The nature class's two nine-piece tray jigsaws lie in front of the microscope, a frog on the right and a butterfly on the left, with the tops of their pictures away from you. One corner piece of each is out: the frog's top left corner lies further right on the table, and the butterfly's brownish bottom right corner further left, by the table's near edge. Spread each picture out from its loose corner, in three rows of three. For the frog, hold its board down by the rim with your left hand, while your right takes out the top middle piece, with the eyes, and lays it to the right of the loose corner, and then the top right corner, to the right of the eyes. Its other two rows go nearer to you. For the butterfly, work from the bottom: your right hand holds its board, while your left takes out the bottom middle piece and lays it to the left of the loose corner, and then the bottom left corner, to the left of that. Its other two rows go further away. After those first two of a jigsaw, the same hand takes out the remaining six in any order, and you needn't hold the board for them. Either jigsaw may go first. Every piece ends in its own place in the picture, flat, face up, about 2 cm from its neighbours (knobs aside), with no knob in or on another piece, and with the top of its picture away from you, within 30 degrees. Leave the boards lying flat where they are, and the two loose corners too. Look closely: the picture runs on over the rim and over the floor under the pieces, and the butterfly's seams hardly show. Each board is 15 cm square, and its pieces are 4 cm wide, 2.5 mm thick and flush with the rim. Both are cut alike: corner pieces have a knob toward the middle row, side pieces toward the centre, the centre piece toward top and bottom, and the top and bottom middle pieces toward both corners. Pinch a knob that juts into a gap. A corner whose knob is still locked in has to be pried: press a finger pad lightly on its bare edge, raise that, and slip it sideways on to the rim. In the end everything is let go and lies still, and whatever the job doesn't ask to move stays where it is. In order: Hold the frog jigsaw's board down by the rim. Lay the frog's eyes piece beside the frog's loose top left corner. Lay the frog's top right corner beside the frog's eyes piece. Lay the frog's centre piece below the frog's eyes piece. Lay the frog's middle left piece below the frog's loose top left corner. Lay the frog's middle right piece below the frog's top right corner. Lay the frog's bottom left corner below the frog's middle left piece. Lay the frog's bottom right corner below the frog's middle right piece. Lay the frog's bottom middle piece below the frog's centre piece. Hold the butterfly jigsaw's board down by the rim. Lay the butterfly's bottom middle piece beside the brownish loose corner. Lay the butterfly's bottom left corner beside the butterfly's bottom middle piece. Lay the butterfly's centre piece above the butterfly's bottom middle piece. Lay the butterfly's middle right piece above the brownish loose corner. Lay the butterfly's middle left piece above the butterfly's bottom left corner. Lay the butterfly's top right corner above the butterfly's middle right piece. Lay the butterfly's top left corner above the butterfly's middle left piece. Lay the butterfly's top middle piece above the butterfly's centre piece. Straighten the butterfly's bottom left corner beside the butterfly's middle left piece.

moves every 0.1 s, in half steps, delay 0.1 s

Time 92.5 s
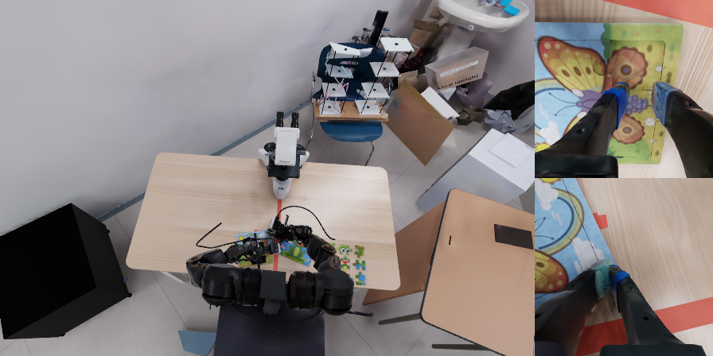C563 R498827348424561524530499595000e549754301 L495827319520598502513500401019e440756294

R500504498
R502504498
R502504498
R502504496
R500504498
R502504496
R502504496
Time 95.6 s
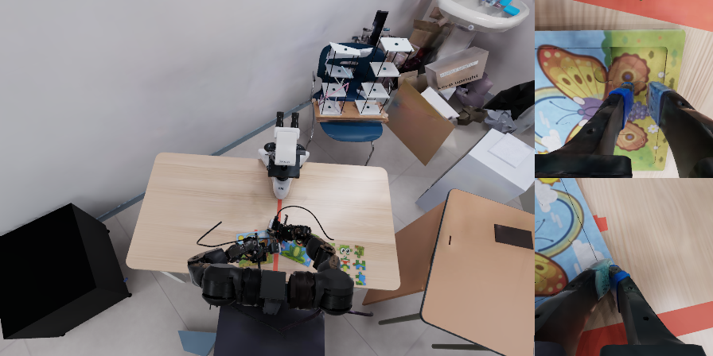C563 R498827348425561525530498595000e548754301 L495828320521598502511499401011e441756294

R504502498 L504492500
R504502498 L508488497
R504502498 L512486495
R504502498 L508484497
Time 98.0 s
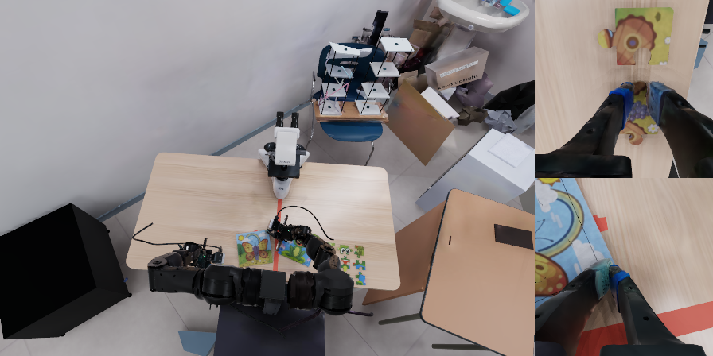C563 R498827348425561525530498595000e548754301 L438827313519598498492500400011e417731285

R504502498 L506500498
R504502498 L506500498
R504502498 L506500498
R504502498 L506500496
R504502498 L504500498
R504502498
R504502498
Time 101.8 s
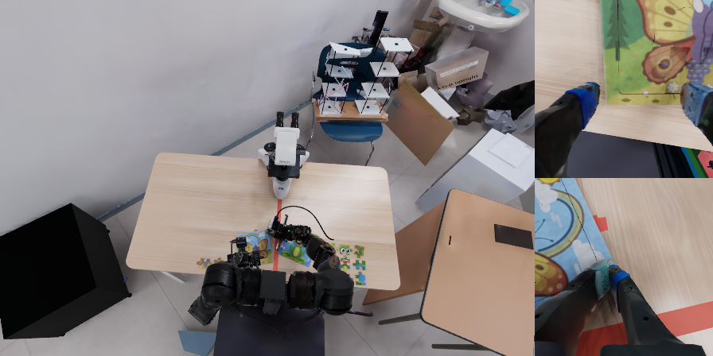C563 R498827348425561525530498595000e548754301 L476826316499598520599498513066e447760261

R504502498
R504502498
R504502498
R504502498
R504502498 L498502496
R504502498 L495502492
R504502498 L496506494
R504502498 L498508500e529504482
R504502498 L500510502e537506479
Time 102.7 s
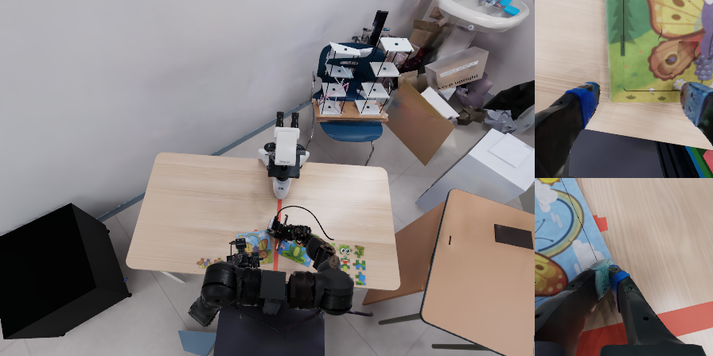C563 R498827348425561525530498595000e548754301 L475827315499598521599499512066e448760260

R504502498 L502510496
R504502498 L500506498
R504502498
R504502498
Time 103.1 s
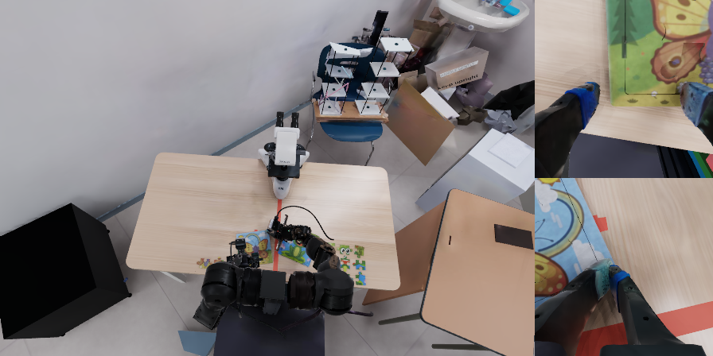C563 R498827348425561525530498595000e548754301 L475829315499598520599499513066e452761258

R504502498
R504502498
R504502498
R504502498
R504502498
R504502498 L500500498500500500495
R504502498 L500500498500500500495
R504502498 L498500500500502500494
R504502498 L498500500500502500494
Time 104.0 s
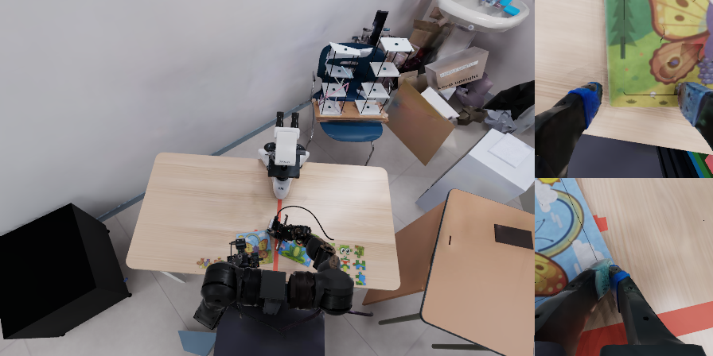C563 R498827348425561525530498595000e548754301 L476829315499598520599498512060e452761258

R504502498 L500500500500500500494
R504502498 L500500500500500500494
R504502498 L498500500500500500494
R504502498 L498500500500500500494
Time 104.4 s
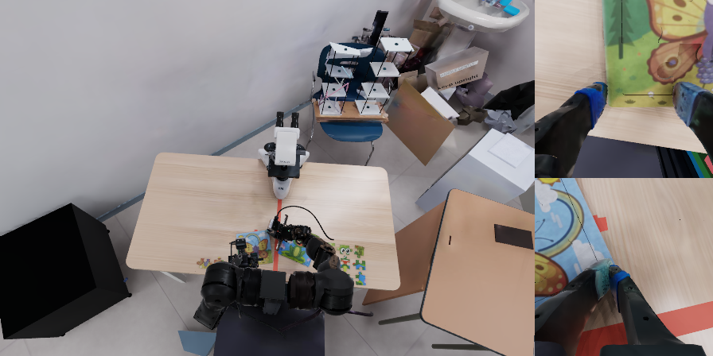C563 R498827348425561525530498595000e548754301 L476829315500598520599498512053e452761258

R504502498 L500500500500500500494
R504502498 L500500500500500500495
R504502498 L500500500500500500495
R504502498 L500498500501500490507
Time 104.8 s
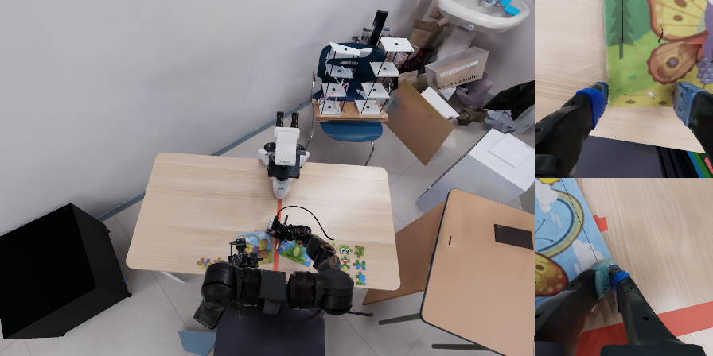C563 R498827348425561525530498595000e548754301 L476829315500598520599498512052e451760258

R504502498 L500496500502500480500
R504502498 L502492500504500474500
R504502498 L500492500504500472500
R504502498 L500496496503510484500
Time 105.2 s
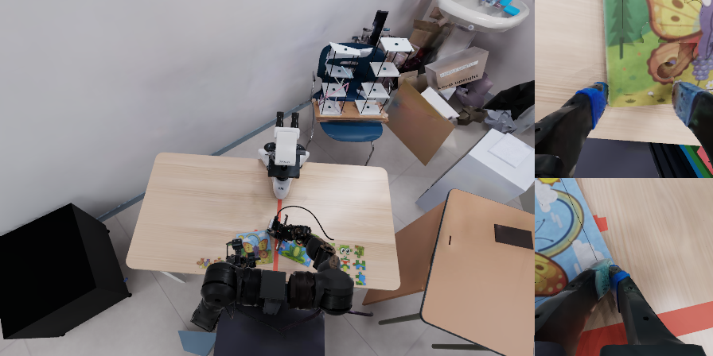C563 R498827348425561525530498595000e548754301 L476828315513597522598484513052e449759256

R504502498 L500498496502518496500
R504502498 L502498494500522498500
R504502498 L502498494500524500500
R504502498 L502502494499516510500
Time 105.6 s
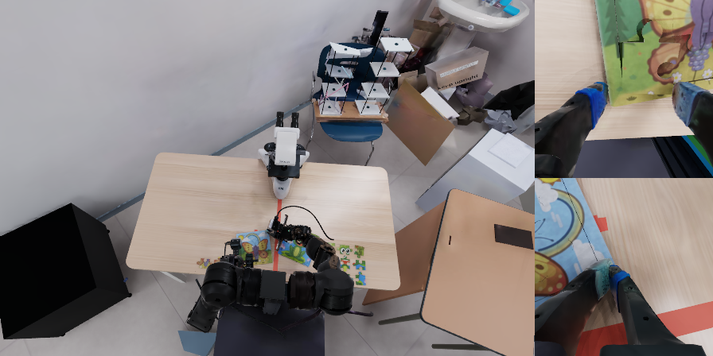C563 R498827348425561525530498595000e548754301 L475827314521596521598479500053e447758256

R504502498 L504506494498506520500
R504502498 L506504496499502514514e518508501
R506502498 L506500496498500506508
R506502498
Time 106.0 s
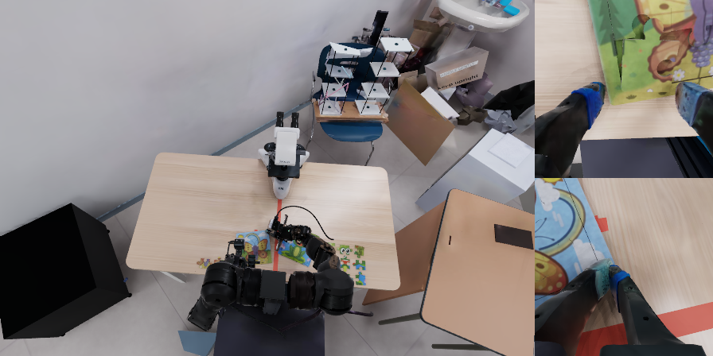C563 R497827348425561524530498595000e548754301 L475828314511597520599489496063e447759257

R506502498 L500496500500500498500
R506502498 L500488502
R506502498 L502480502
R506502498 L507482514502502502495
